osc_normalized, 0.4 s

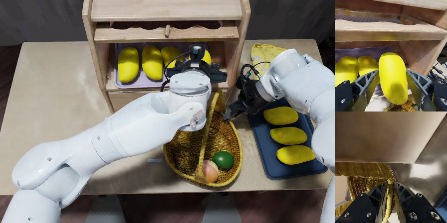R 475 -206 74, -19 55 -81, 39 -72 -58, 13. L 562 -97 258, 76 -21 -61, -17 -98 12, 59. Camera 149 1 870, 41 -1 -91, -1 -100 1

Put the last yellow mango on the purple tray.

[0.000, 0.000, 0.000, 0.000, 0.000, 0.000, 1.00, 0.136, -0.024, -0.056, 0.013, -0.013, 0.041, -0.04]
